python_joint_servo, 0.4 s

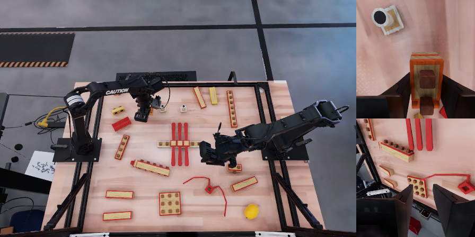R joints 16 80 58 -28 0 110, -103 -98 170, -17 61 -77, -13 -79 -60, 25. L joints 33 110 78 -58 0 44, 190 174 58, 1 0 -100, -98 19 0, 31. Camera -301 15 1024, 42 0 -91, -1 -100 0
right.servo_j([0.274, 1.396, 1.010, -0.489, 0.003, 1.912])
right.gripper.move(0.025)
left.servo_j([0.581, 1.918, 1.354, -1.012, 0.005, 0.769])
left.gripper.move(0.031)

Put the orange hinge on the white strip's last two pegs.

left.servo_j([0.433, 1.916, 1.375, -1.038, 0.009, 0.574])
left.gripper.move(0.000)
